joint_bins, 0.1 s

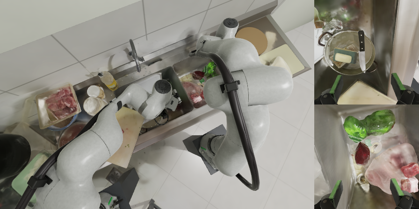R joints 16 30 -45 -122 23 142 58, 500 -673 367, -4 -10 -99, -99 16 2, 90. L joints -33 40 -31 -92 21 121 24, 353 -183 387, -6 6 -100, -100 4 7, 91. Camera 209 -92 1282, 19 -10 -98, -46 -89 0

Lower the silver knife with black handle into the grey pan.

128 128 128 128 128 128 128 255 128 128 128 128 128 128 128 255
